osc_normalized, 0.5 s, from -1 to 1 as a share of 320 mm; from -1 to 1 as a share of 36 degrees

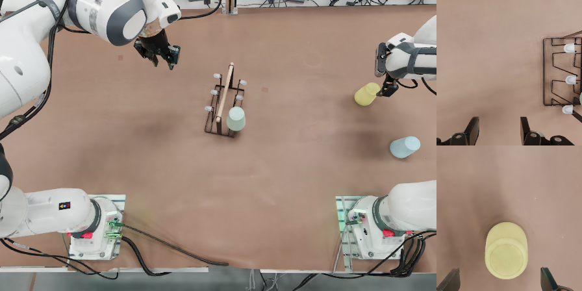R 488 -583 118, 1 0 -100, 98 -21 1, 84. L 465 225 320, 0 0 -100, -23 -97 0, 46. Camera -42 32 1050, 30 2 -95, -1 -100 -3

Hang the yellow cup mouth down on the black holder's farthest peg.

[0.001, 0.000, -0.071, 0.000, 0.000, 0.000, -0.99, 0.000, 0.000, 0.000, 0.000, 0.000, 0.000, -0.09]
